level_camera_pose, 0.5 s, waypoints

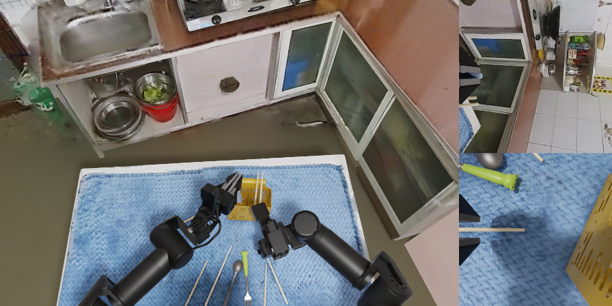R 122 1220 312, -2 100 5, 93 0 36, 18. L 17 1035 501, 54 13 83, 84 -8 -54, 7. Camera 1285, -1 87 50, 100 1 0
R530805328498600505593500536018 L504759375554513583584492446007

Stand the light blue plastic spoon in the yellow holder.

L505775373555513583584493446000
